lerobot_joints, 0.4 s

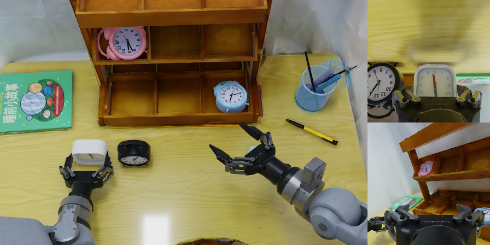R joints -46 24 -33 116 67 11 1, 458 -78 208, 70 69 -18, 64 -71 -28, 101. L joints 12 -32 92 -108 110 37 60, 483 259 46, 91 -1 -42, 1 100 0, 88. Camera -1 20 1167, 45 0 -89, -1 -100 0
{"right_j1.pos": -45.8, "right_j2.pos": 23.8, "right_j3.pos": -32.5, "right_j4.pos": 116.1, "right_j5.pos": 66.6, "right_j6.pos": 11.3, "right_j7.pos": 1.1, "right_grip.pos": 99, "left_j1.pos": 12.5, "left_j2.pos": -31.5, "left_j3.pos": 91.7, "left_j4.pos": -108.0, "left_j5.pos": 110.2, "left_j6.pos": 36.6, "left_j7.pos": 60.4, "left_grip.pos": 86}

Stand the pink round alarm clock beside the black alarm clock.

{"right_j1.pos": -41.3, "right_j2.pos": 21.2, "right_j3.pos": -30.2, "right_j4.pos": 124.1, "right_j5.pos": 67.1, "right_j6.pos": -3.0, "right_j7.pos": 18.2, "right_grip.pos": 100, "left_j1.pos": 17.3, "left_j2.pos": -29.3, "left_j3.pos": 86.3, "left_j4.pos": -109.6, "left_j5.pos": 112.9, "left_j6.pos": 34.2, "left_j7.pos": 60.5, "left_grip.pos": 100}
